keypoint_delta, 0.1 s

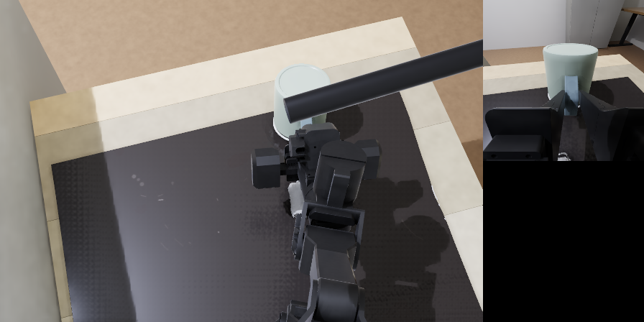R 102 835 416, -9 44 90, 100 0 9, 15. Camera 927, 0 91 41, 100 0 0

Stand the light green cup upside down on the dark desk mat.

R503514497515481510486481507
